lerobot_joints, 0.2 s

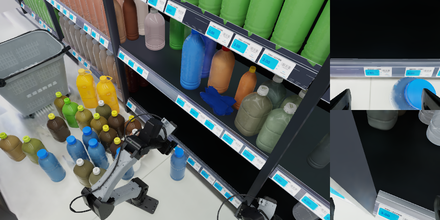R joints 53 8 53 -92 42 35, 106 -275 233, 84 0 -54, 1 -100 1, 98. L joints -14 44 64 -60 6 6, 216 160 294, 71 -28 -64, -37 -93 -1, 70. Camera -344 -78 1197, 59 28 -75, 42 -91 0
{"right_j1.pos": 53.3, "right_j2.pos": 8.1, "right_j3.pos": 52.8, "right_j4.pos": -91.6, "right_j5.pos": 41.9, "right_j6.pos": 35.2, "right_grip.pos": 100, "left_j1.pos": -14.0, "left_j2.pos": 44.4, "left_j3.pos": 64.2, "left_j4.pos": -59.9, "left_j5.pos": 5.6, "left_j6.pos": 5.7, "left_grip.pos": 72}

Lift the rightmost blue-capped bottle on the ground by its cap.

{"right_j1.pos": 53.3, "right_j2.pos": 8.1, "right_j3.pos": 52.8, "right_j4.pos": -91.6, "right_j5.pos": 41.9, "right_j6.pos": 35.2, "right_grip.pos": 100, "left_j1.pos": -23.9, "left_j2.pos": 29.9, "left_j3.pos": 51.9, "left_j4.pos": -52.0, "left_j5.pos": 3.3, "left_j6.pos": 1.7, "left_grip.pos": 71}
